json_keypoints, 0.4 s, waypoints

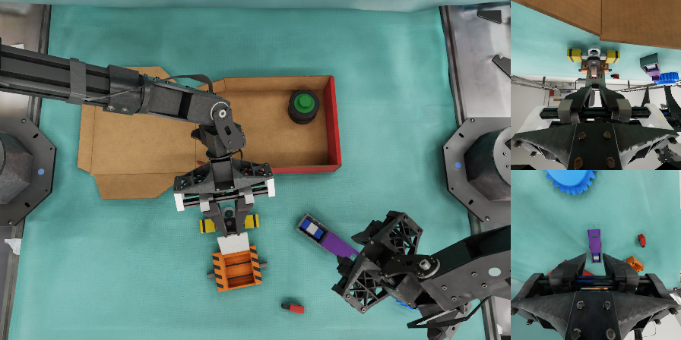R -150 -166 82, 14 17 -98, -76 65 0, 35. L -107 37 89, -73 -9 -67, 15 -99 -3, 15. Camera -140 10 680, 21 -2 -98, -1 -100 2
{"right": {"points": [-166.6, -186.3, 199.1, -128.7, -183.7, 82.0, -170.6, -147.9, 82.2]}, "left": {"points": [-19.6, 48.1, 170.5, -104.8, 19.8, 88.9, -110.2, 54.6, 90.1]}}

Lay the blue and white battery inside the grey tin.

{"right": {"points": [-229.8, -270.3, 194.4, -171.2, -239.7, 90.0, -217.7, -204.3, 90.7]}, "left": {"points": [-144.6, 29.9, 213.3, -162.0, 16.7, 94.9, -164.9, 36.4, 94.8]}}
